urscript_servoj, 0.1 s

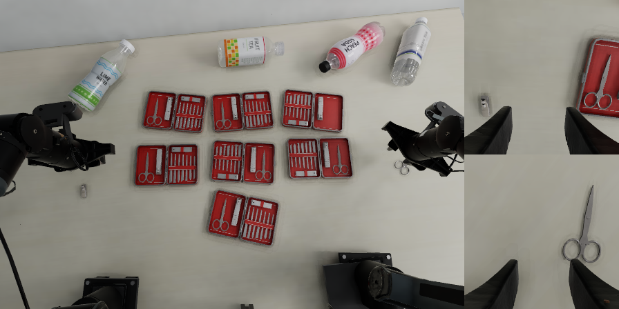R joints -22 99 -50 -7 39 33, 280 -435 58, 10 -14 -99, -77 -64 1, 43. L joints 6 97 -65 1 60 -3, 318 309 121, 6 0 -100, 5 -100 0, 42. Camera 156 -4 702, 24 -1 -97, -9 -100 -1
servoj([-0.3808, 1.7198, -0.8747, -0.1156, 0.6763, 0.5768]) # right
rq_move(146) # right
servoj([0.1122, 1.6998, -1.1272, 0.0119, 1.0406, -0.0478]) # left
rq_move(149) # left

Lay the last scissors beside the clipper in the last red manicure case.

servoj([-0.4373, 1.6984, -0.8328, -0.1337, 0.6331, 0.5760]) # right
rq_move(145) # right
servoj([0.1514, 1.6549, -1.0562, 0.0107, 1.0089, -0.0268]) # left
